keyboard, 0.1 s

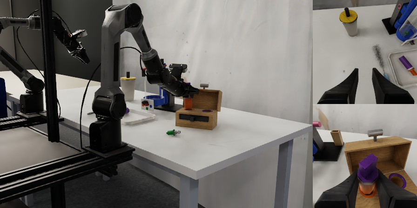R 128 225 1282, 55 42 72, 80 0 -60, 28. L -338 107 1542, 52 75 40, 59 2 -81, 25. Camera 349, 0 20 98, 100 0 0

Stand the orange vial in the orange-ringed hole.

R> f4 x28
